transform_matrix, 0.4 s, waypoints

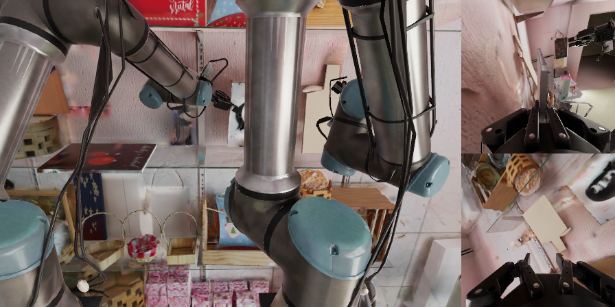R 468 -460 250, 89 -40 -21, 45 74 50, 62. L 676 -137 174, 0 -86 -50, -99 7 -12, 13. Camera -342 -67 418, 93 -5 -38, -4 -100 2
right matrix: 0.045 0.446 0.894 0.468 0.537 0.743 -0.398 -0.460 -0.842 0.498 -0.206 0.250; gripper: 0.062
left matrix: -0.137 -0.991 0.002 0.676 -0.500 0.067 -0.863 -0.137 0.855 -0.119 -0.505 0.174; gripper: 0.013

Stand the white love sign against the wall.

right matrix: 0.045 0.446 0.894 0.468 0.538 0.743 -0.398 -0.460 -0.842 0.498 -0.206 0.250
left matrix: -0.134 -0.991 0.002 0.687 -0.501 0.066 -0.863 -0.136 0.855 -0.117 -0.505 0.169; gripper: 0.000
